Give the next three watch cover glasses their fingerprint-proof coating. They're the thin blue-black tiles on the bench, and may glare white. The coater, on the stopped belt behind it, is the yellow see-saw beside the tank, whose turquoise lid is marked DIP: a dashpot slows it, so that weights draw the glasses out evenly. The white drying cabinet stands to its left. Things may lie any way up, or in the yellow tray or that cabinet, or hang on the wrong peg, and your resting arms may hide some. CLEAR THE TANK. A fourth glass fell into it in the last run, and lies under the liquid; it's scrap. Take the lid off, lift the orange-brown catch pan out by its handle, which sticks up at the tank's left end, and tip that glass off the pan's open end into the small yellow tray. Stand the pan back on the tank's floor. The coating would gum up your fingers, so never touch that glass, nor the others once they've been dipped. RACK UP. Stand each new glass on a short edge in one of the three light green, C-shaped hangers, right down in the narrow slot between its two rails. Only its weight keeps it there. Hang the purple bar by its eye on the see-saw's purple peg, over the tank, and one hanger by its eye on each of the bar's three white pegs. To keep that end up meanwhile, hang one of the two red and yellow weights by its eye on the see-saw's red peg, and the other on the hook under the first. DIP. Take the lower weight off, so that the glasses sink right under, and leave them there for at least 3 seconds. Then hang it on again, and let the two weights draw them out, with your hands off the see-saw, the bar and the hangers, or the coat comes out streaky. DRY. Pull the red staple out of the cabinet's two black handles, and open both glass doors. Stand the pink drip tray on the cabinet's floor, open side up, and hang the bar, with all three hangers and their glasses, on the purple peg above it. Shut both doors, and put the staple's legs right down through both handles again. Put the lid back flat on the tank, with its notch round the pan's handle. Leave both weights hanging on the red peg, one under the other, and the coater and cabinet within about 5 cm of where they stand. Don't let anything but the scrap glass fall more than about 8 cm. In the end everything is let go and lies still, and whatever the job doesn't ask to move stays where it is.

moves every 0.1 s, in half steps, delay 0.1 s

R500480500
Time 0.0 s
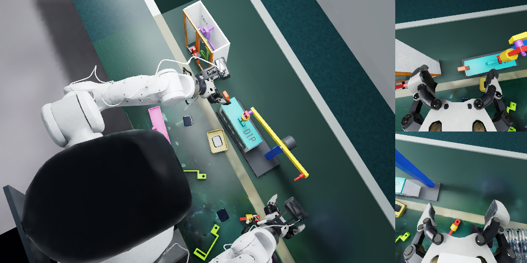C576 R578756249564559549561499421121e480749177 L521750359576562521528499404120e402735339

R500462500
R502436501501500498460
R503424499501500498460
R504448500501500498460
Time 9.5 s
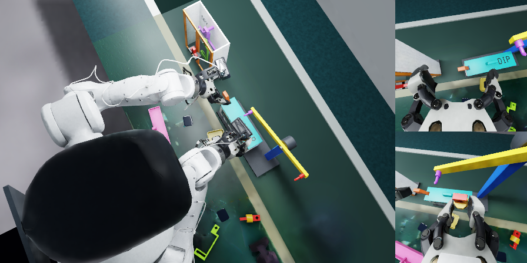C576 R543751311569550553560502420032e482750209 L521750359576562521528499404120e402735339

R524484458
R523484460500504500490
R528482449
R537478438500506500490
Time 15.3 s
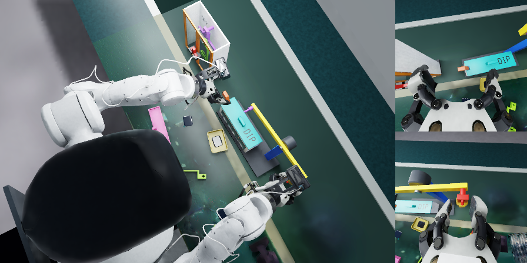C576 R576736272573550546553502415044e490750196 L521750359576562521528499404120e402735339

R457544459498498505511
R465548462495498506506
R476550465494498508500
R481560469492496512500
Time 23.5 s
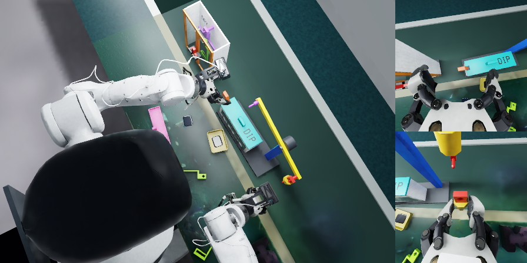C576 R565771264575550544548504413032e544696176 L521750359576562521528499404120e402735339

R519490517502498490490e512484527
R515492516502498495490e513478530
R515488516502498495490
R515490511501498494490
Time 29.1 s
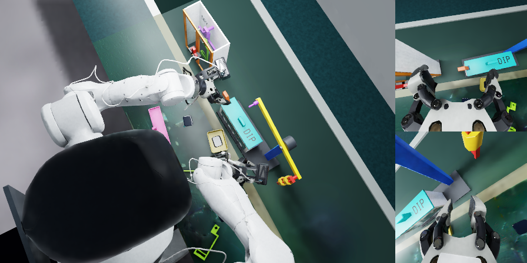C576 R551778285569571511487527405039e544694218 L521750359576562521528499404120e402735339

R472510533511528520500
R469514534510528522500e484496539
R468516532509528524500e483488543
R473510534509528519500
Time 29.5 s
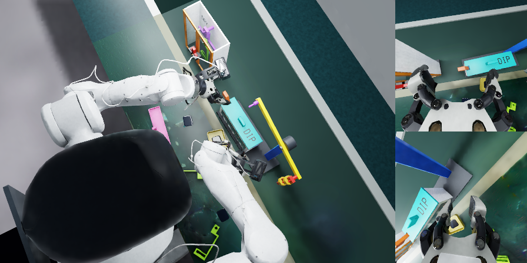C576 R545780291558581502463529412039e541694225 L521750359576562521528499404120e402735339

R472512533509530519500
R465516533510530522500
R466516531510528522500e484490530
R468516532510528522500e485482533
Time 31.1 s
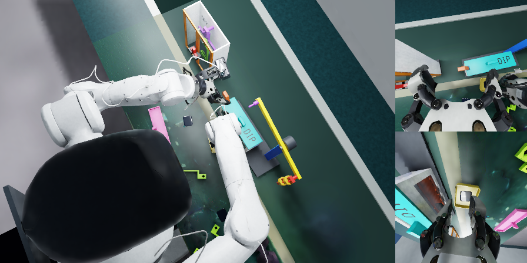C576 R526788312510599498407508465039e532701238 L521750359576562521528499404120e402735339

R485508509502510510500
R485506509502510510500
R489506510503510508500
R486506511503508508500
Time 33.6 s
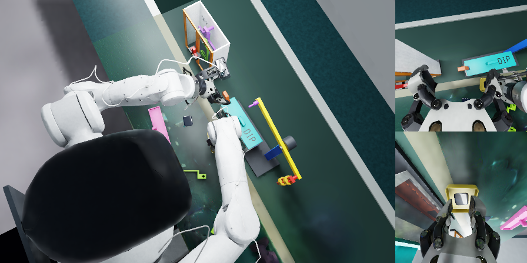C576 R522798314501600499403501475039e527711238 L521750359576562521528499404120e402735339

R499512502
R499510502
R499508502
R497506501
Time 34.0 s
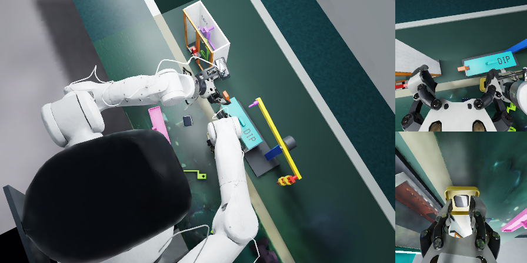C576 R522799315501600500403501475039e526712238 L521750359576562521528499404120e402735339

R498506499
R500506500
R500506500
R499506502
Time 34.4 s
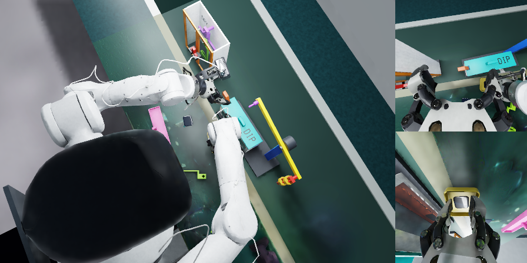C576 R522800315501600500403501475039e525712238 L521750359576562521528499404120e402735339

R497506501
R497506501
R497508501
R500500500
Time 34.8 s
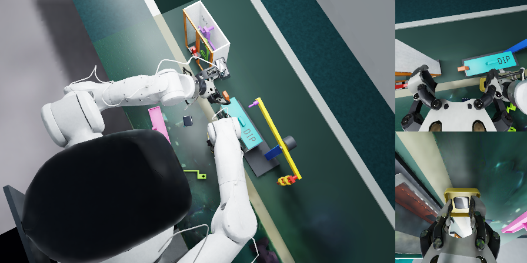C576 R522801315501600499403501475038e525713238 L521750359576562521528499404120e402735339

hold
hold
hold
hold
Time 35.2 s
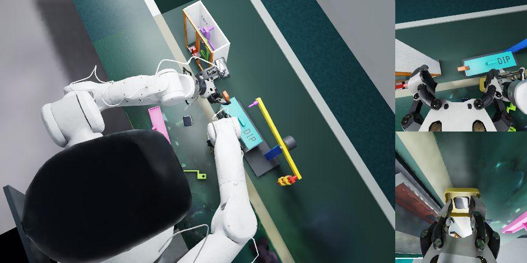C576 R522801315501600500403501475038e525713238 L521750359576562521528499404120e402735339

hold
R500502500
R500504500500498500494
R500506500500498500494
R498504499500500500488
R498504499500500500488
R496504500500500500489
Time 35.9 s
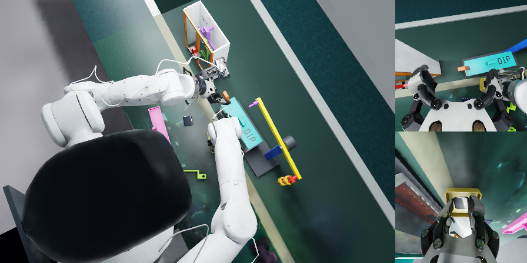C576 R523801315501600500403501474034e525713239 L521750359576562521528499404120e402735339

R496504500500500500494
R496504498500500500494
R496504498500500500494
R496504500500500500504
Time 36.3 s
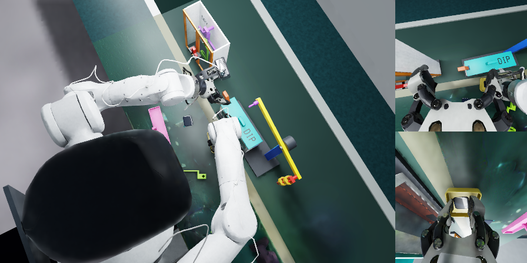C576 R523801315501600500403501474034e526712238 L521750359576562521528499404120e402735339

R496502500
R496502498
R500500500
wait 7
R497476497500498500500
R495450496500496500500
R486456483497482497500
R476476471495468496500
R469492462495462496500
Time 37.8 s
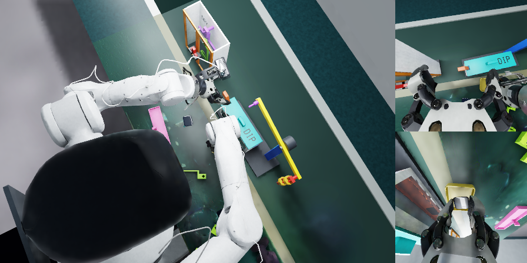C576 R520794312502600498406501466034e529710236 L521750359576562521528499404120e402735339

R471494463495464496500
R470496460494464495500
R469496462494464495500
R469496462494464493500
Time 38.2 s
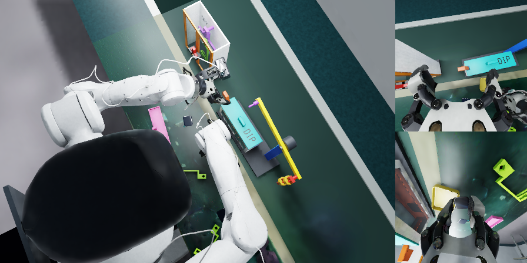C576 R513794304505600495418502442034e532708233 L521750359576562521528499404120e402735339

R471496463496464494500e515466500
R469496462496464494500e515460505
R476494461495464491500
R471496463496464494500
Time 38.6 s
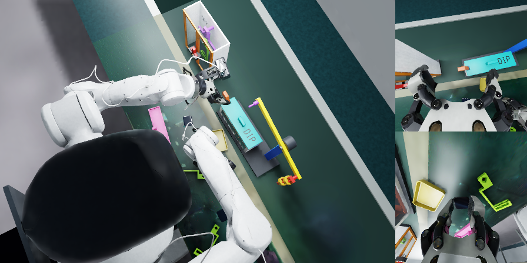C576 R506793296511599494436502424034e534704233 L521750359576562521528499404120e402735339

R469496462496464494500
R471496463497464492500e505460513
R469496462499462493500e504452520
R476494465500464491500
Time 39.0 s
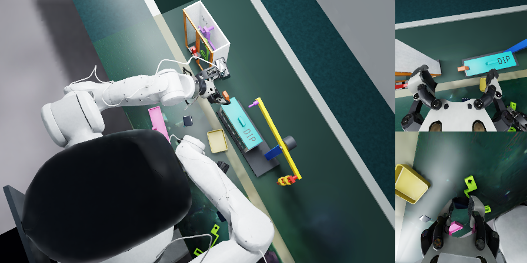C576 R499793289516599496457503410034e535699234 L521750359576562521528499404120e402735339

R478496470499470493500
R480498477498476495500
R486502483499484497500e494474519
R488506488499488497500e493472521
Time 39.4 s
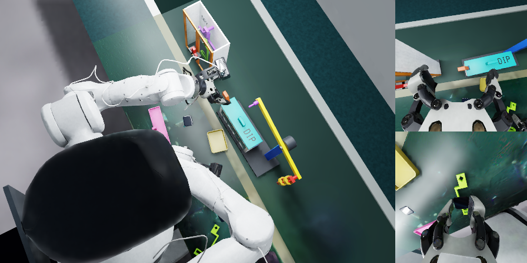C576 R494793283520598498476503403034e535695236 L521750359576562521528499404120e402735339

R495506491500490496500
R493508492501490498500
R493508492501490498500
R491508491501492498500
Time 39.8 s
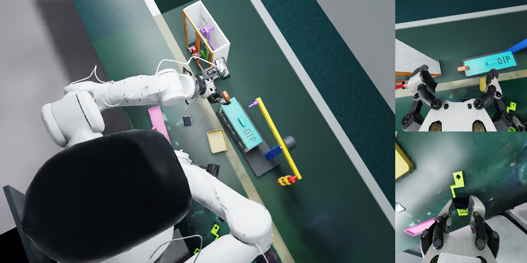C576 R493794281522598500483504402034e534692238 L521750359576562521528499404120e402735339

R489508491501492498500
R492504494e493492510
R496500500e496490509
R501498503
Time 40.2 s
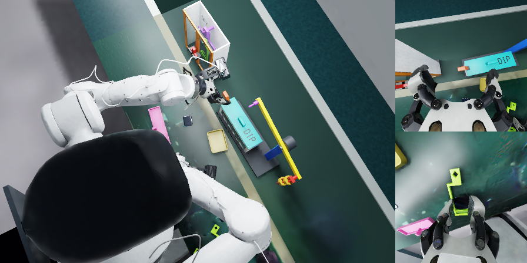C576 R491795279522597501487504401034e533692239 L521750359576562521528499404120e402735339

hold
hold
R495510502
R490516502
R488514501
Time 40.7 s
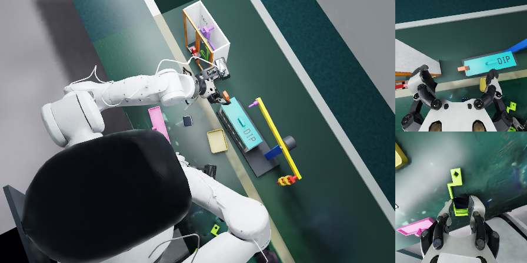C576 R491796280523597501487504401034e533692240 L521750359576562521528499404120e402735339

R488508501
R488506501
R486504502
R486504502
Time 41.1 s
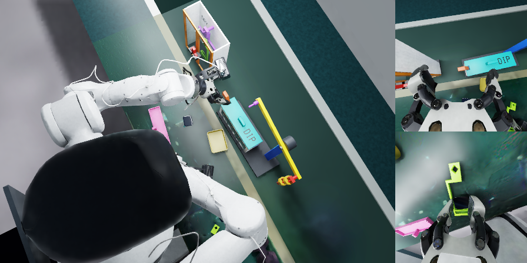C576 R488798280523597501487504401034e531694241 L521750359576562521528499404120e402735339

R487504500
R485504500
R491502500
hold
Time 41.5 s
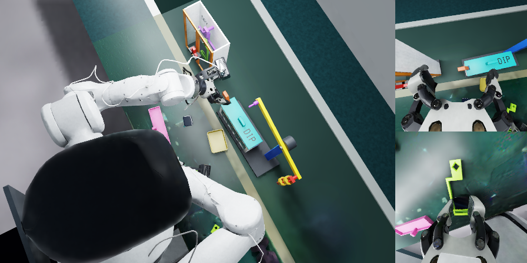C576 R486799280523597501487504401034e530695243 L521750359576562521528499404120e402735339

hold
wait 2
R496502500
R491502500
R494502499
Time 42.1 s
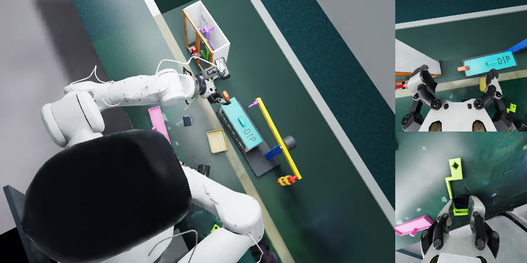C576 R485799280523597501487504401034e529696243 L521750359576562521528499404120e402735339

hold
hold
hold
R500500500498500499514
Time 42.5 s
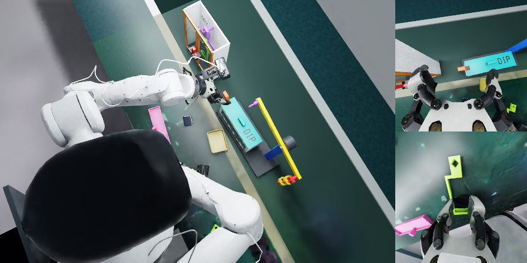C576 R485799280523597501487504401034e529696243 L521750359576562521528499404120e402735339

R500500500498500499510
R500500500500500500506
hold
hold
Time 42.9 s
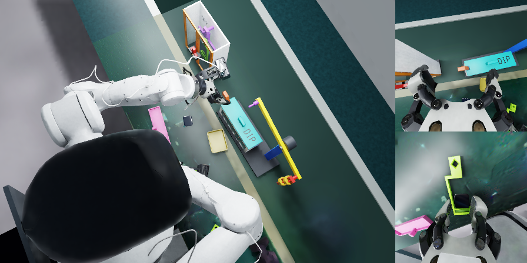C576 R485799280523597501487504401044e529696243 L521750359576562521528499404120e402735339

hold
R498480499499492502518
R497460501497486501518
R498470504499476502512
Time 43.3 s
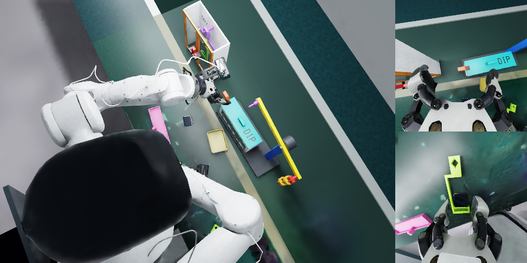C576 R484797280522597500491503400055e529695243 L521750359576562521528499404120e402735339

R500490504498466504500
R498500499496464505500
R501500498497464503500e510504487
R500500500497464503500e511508485
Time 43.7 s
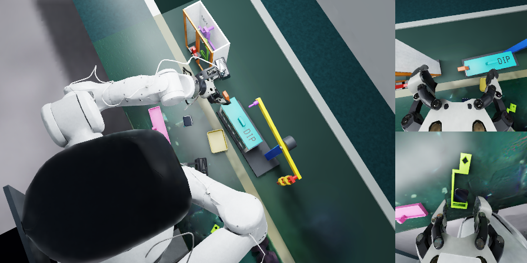C576 R484794280520598504515501401062e531691243 L521750359576562521528499404120e402735339

R494502499498466505500
R494500499498464505500
R497500497496464505500
R501500498496466505500
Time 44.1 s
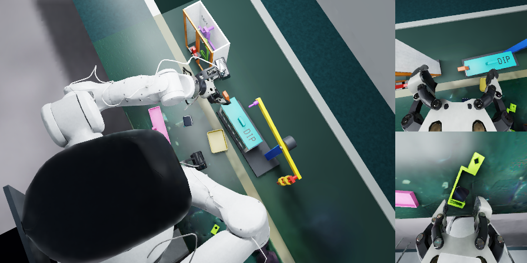C576 R482794280515599506541500409062e532691242 L521750359576562521528499404120e402735339

R500500500496466505500e494468513
R498502499497466503500e488456521
R504500502497462501500
R503500499497462503500
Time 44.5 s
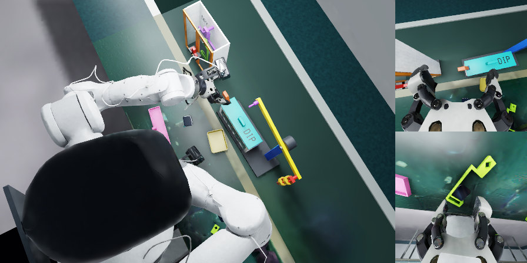C576 R481795280509599507563499423062e531685243 L521750359576562521528499404120e402735339

R503500499497464503500e481456522
R501500498497466503500e473448530
R506500501497464501500
R504500500497464501500
